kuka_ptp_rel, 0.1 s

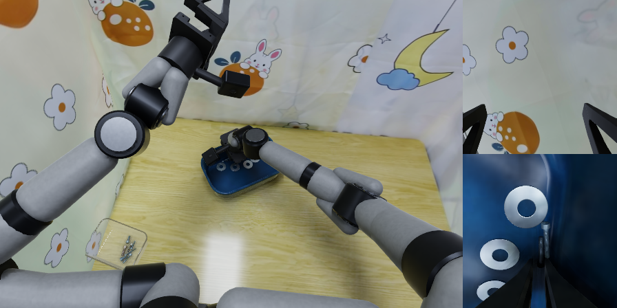R joints -39 -6 -58 -62 -50 18 -70, 512 112 17, 14 9 -99, 82 55 16, 11. L joints 45 103 103 -141 9 17 -20, 454 143 547, 92 -39 8, 23 34 -91, 89. Camera 9 79 830, 53 4 -84, 8 -100 0

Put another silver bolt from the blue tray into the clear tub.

R: PTP_REL {A1 -0.01, A2 -0.05, A3 -0.17, A4 0.03, A5 -0.15, A6 0.08, A7 0.01}
R: GRIP(10.5)
L: GRIP(89.0)
